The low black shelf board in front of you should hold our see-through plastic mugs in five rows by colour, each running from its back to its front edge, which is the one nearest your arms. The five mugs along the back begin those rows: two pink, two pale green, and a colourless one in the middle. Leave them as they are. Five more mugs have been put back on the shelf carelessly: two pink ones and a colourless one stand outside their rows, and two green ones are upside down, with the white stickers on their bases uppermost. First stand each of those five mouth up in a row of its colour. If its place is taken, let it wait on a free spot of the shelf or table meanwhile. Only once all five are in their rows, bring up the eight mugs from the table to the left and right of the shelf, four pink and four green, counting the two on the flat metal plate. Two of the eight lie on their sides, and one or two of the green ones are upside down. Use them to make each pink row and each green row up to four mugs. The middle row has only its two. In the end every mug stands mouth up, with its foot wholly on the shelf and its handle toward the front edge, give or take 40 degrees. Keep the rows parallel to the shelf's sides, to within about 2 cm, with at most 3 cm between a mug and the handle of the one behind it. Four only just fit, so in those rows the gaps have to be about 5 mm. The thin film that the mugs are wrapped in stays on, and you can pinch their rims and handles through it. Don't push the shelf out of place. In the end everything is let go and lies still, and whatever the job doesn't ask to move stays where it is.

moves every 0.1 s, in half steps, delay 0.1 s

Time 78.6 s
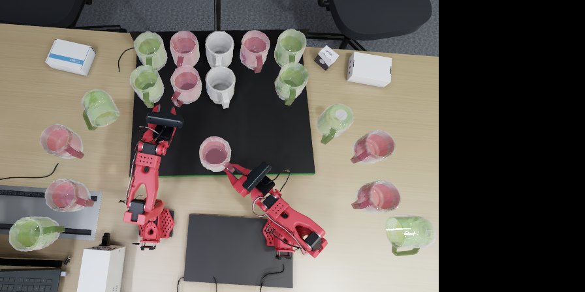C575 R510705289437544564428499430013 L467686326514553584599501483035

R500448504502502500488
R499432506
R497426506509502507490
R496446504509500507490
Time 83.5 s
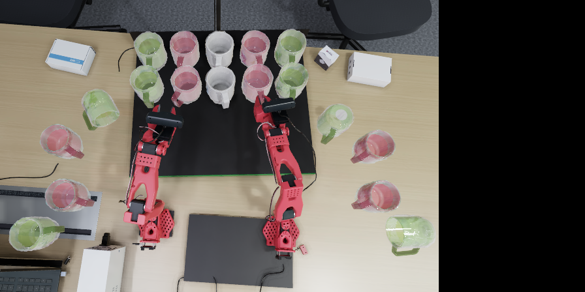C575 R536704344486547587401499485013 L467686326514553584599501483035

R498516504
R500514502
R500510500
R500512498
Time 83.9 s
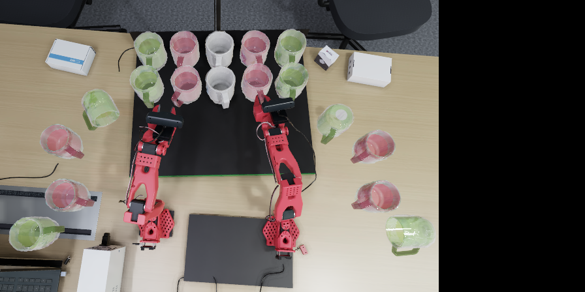C575 R535705345486545588401499485013 L467686326514553584599501483035

R500510498
R502512498
R500510498
R502508498
R500508498
R500506498
R500504500
R502506500
hold
R490500497500498500525
R480500496500494500525
R482502498498494500521
R488504497498496500505
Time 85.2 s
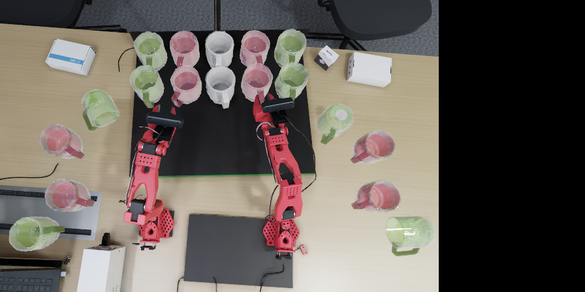C575 R535705345486545588401499484034 L467686326514553584599501483035

R496474480
R499448462
R522450460500504500500
R545476464496512498500
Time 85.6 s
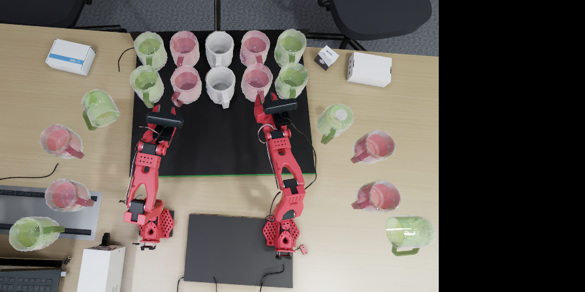C575 R535696340485542590401499484036 L467686326514553584599501483035

R544490474494512499500
R548498480496514500500
R558508479496518500500
R570508478498522500500
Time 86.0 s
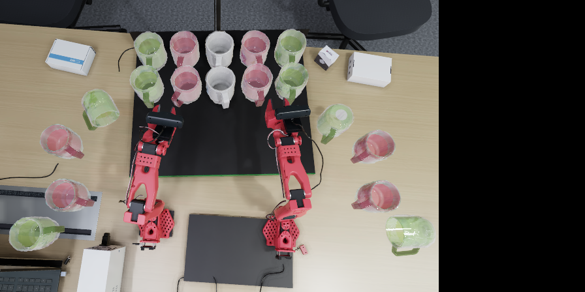C575 R543693336492543590400499492036 L467686326514553584599501483035

R541508486498514500500
R541508482498514500500
R554506473500518500500
R569508468498524500500
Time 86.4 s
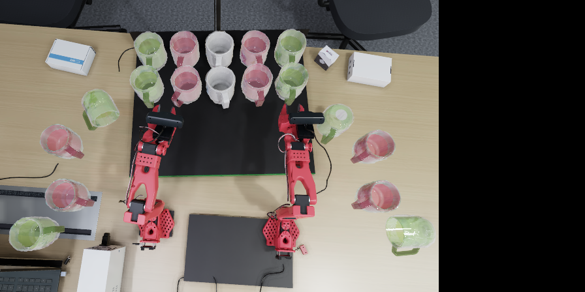C575 R556694331506545589400499507036 L467686326514553584599501483035

R540508480498514500500
R538508476498514500500
R549506465498520500500
R562506458498524500500
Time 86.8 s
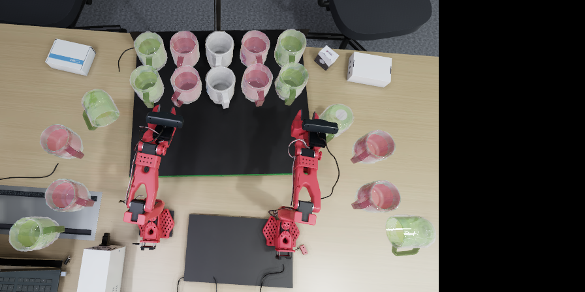C575 R567695326518545588402499521036 L467686326514553584599501483035

R536508475498514500500
R534508471498514500500
R542506458500520500500
R554506449500526500500
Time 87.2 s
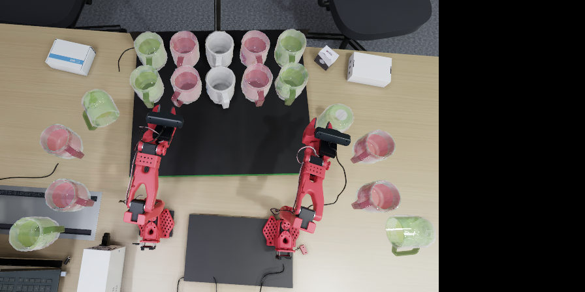C575 R577695319530545584406499534036 L467686326514553584599501483035

R529508469498514500500
R529506467498514500500
R538506452498522500500
R543506444498526500500
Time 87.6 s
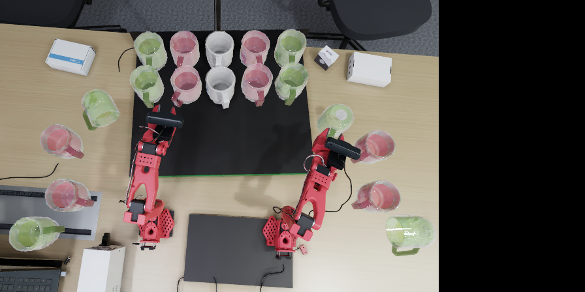C575 R586696311542544579412498547036 L467686326514553584599501483035

R537508442498524500500
R535510439498526500500
R531508441498524500500
R525508440498524500500
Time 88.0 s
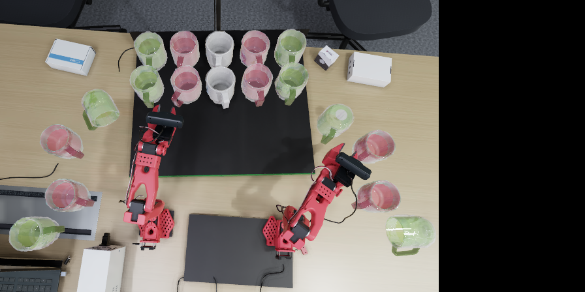C575 R595696299557543570423498564036 L467686326514553584599501483035

R524508434498526500500
R519512442496524502500
R515510440496524502500
R512510433498528502500
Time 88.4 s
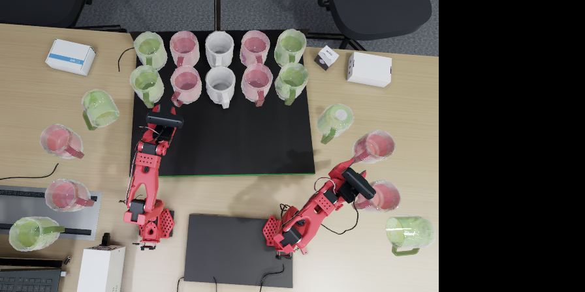C575 R600696287569542559436498577036 L467686326514553584599501483035

R509510443498524502500
R503510444498524502500
R501508440498526502500
R499512446498524502500
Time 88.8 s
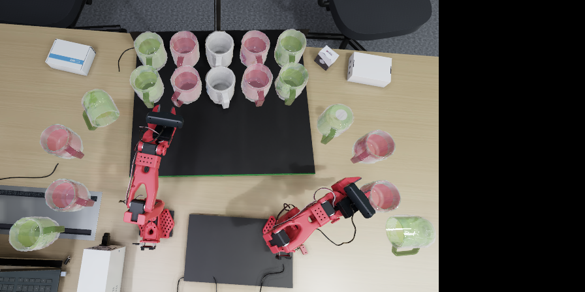C575 R602696274580541544452498588036 L467686326514553584599501483035

R496516458498518502500
R493520468498512504500
R494520476498510504500
R496516480498508502500
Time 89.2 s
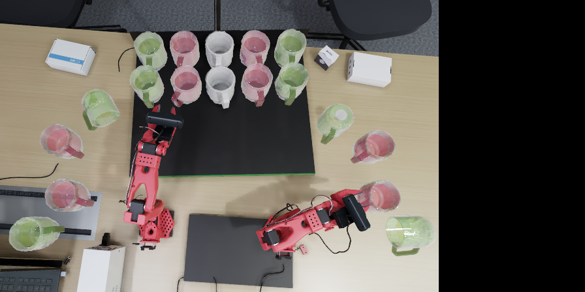C575 R602698265585541533464498593036 L467686326514553584599501483035

R497514484498506502500
R495514486498506502500
R495514486498506502500
R497512486498506502500
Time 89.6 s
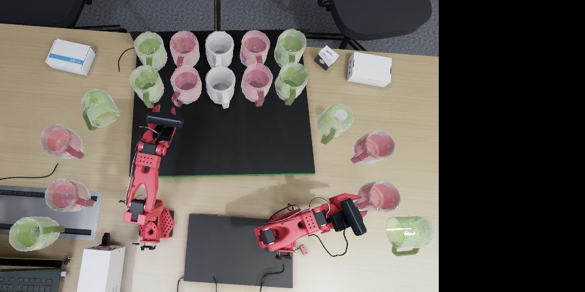C575 R601700262586541529469498595036 L467686326514553584599501483035

R497512486498506502500
R497512492
R498508498
R498506500
